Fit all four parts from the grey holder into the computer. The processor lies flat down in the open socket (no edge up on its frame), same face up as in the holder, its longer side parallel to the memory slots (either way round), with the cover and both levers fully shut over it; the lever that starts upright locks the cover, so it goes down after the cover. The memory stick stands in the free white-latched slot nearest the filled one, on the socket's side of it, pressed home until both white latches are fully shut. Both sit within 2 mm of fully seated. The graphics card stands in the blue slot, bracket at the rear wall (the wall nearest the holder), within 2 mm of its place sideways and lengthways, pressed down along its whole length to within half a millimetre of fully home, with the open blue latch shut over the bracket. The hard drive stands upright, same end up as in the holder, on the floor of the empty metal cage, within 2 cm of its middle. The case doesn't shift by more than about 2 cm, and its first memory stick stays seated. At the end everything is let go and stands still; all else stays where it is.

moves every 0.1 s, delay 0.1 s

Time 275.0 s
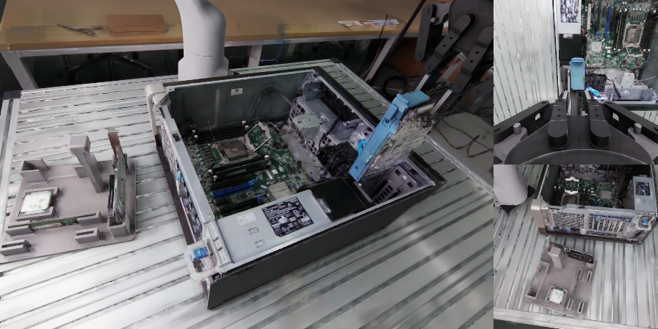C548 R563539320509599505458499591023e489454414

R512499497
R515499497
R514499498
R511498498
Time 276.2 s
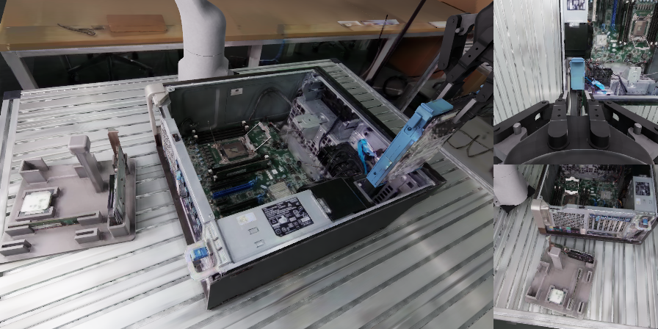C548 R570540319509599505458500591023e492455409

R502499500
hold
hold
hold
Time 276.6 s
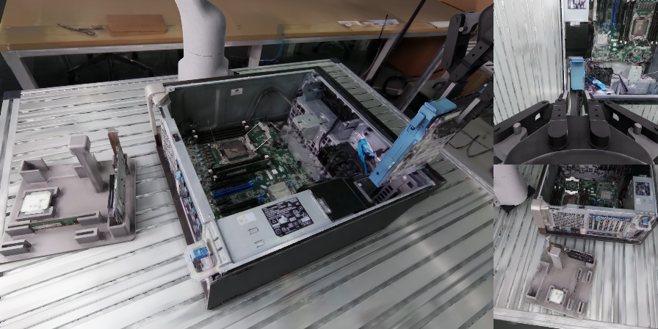C548 R571540319510599505458500591023e492455409

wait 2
R500512501
R500524502
R498526501
R496518499
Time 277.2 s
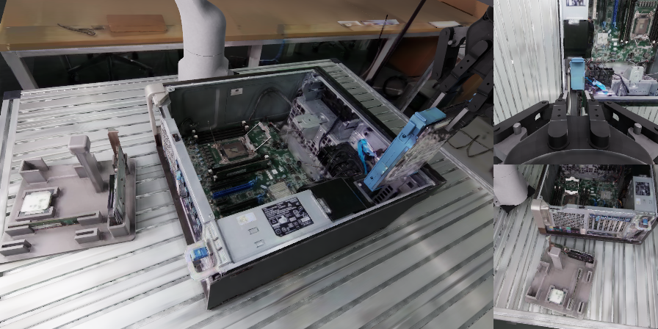C548 R571546319510599505458499591023e492455408

R497509498499500501490
R499512499498500502490
R504520502497500504490
R507523503497500506490
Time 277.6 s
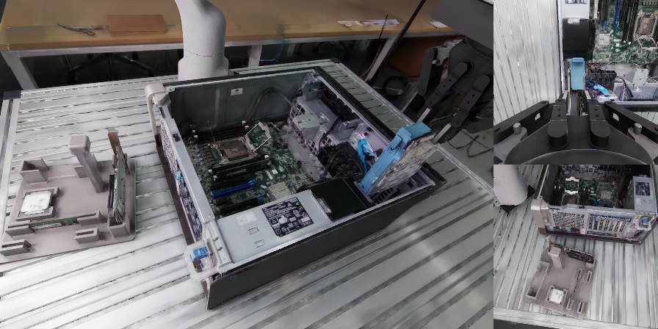C548 R571552319508600504458500591023e493456406

R508527503497500507490
R508530502497500506490
R505534501497500503490
R501535500
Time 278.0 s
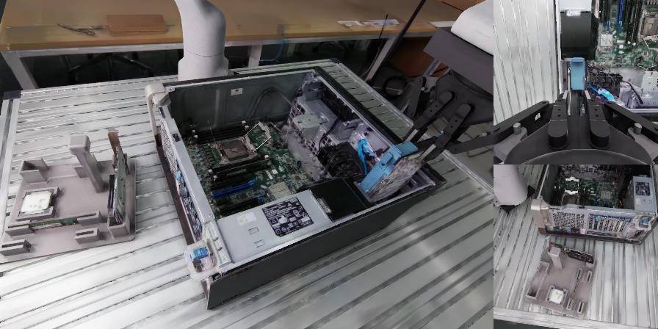C548 R574563321500600501458499591023e495457401

R499521499
R499518499
R500516500
R500522501
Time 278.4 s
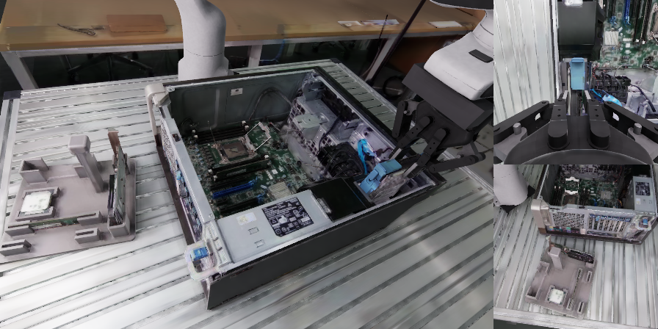C548 R574572321500600500459500591023e497459398

R500516500
R500509499
R500507500
R500511501
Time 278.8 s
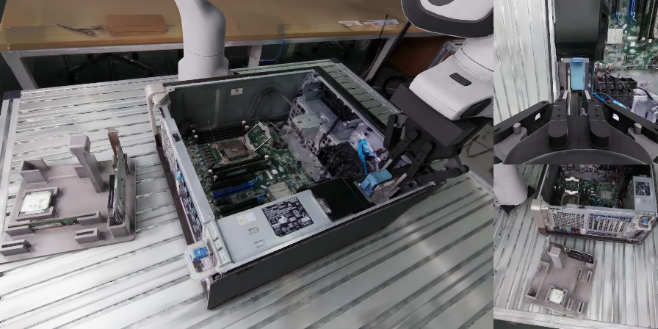C548 R574578321500600500459500591023e498461394

R500511500
R499508499
R500505500
R500506501
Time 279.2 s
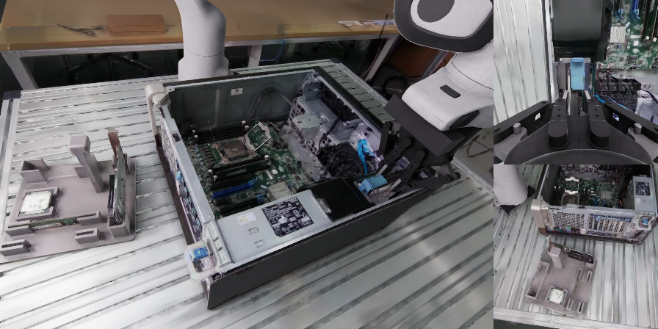C548 R574582321500600500459500591023e498462393

R500508501
R500506500
R499503500
R499503500
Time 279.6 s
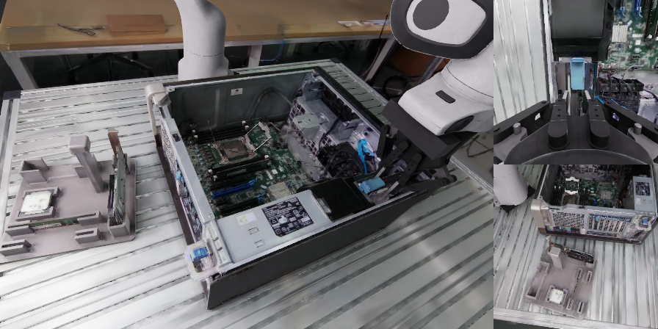C548 R574583321500600500459500591023e499462392

R499503500
R499503500
R499503500
R499503500
R499503500
R499503501
R499503501
R499503500
R499503500
R499503500
R499503500
R499502500500500500514
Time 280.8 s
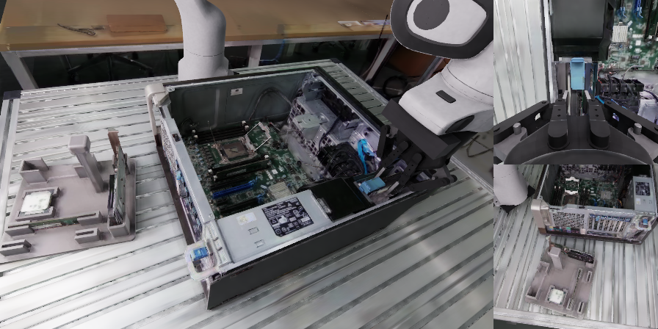C548 R574583321500600500458500591023e499462392

R499501500500500500509
R499501501500500500509
hold
hold
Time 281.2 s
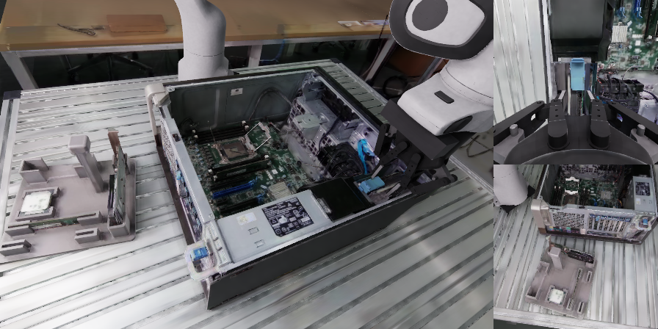C548 R574584321500600500459500591032e499462393

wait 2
R498480501
R497460501
R487462508501499500494
R479482515502499501494
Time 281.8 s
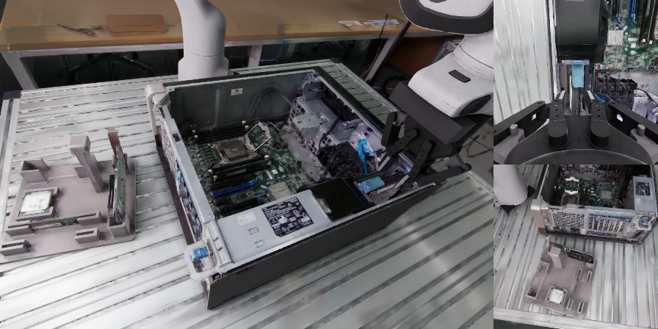C548 R572571321500600499458501591030e496459398

R471506518501500500489
R470506517500500499493
R470501518500500499488
R470502518501500500493
